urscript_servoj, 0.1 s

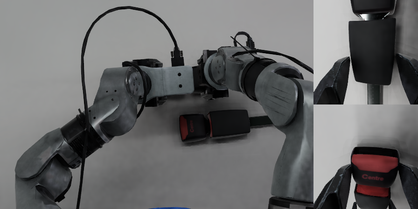R joints -101 -33 138 18 -106 -8 -21, 322 -104 24, 15 17 -97, -99 2 -15, 52. L joints -57 22 -55 9 10 49 -54, 322 -20 31, 22 -39 -89, -97 1 -24, 51. Camera 88 10 964, 20 -2 -98, -10 -100 0
servoj([-1.7633, -0.5675, 2.4166, 0.3171, -1.8528, -0.1478, -0.3694]) # right
rq_move(94) # right
servoj([-0.9935, 0.3887, -0.9651, 0.1563, 0.1759, 0.8558, -0.9498]) # left
rq_move(96) # left

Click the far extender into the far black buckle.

servoj([-1.7625, -0.5805, 2.4238, 0.3151, -1.8582, -0.1159, -0.3721]) # right
rq_move(40) # right
servoj([-0.9899, 0.3896, -0.9657, 0.1517, 0.1783, 0.8553, -0.9432]) # left
rq_move(35) # left
